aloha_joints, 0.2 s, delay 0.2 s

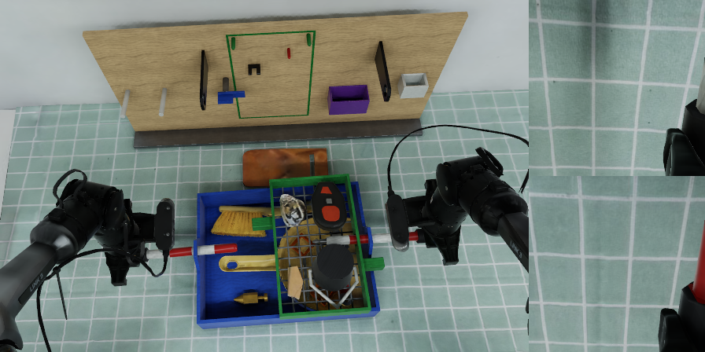R joints 7 94 -55 -3 56 -83, 276 -274 80, -2 -9 -100, 100 4 -2, 24. L joints -14 88 -51 3 57 72, 247 254 84, -2 5 -100, -100 -7 2, 24. Camera 12 -9 858, 45 3 -89, 0 -100 -4
[-0.245, 1.544, -0.882, 0.044, 0.989, 1.262, 0.24, 0.129, 1.647, -0.961, -0.059, 0.980, -1.449, 0.24]

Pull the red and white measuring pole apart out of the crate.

[0.090, 1.497, -0.832, 0.050, 0.957, 1.602, 0.00, -0.170, 1.657, -0.988, -0.064, 0.969, -1.762, 0.00]
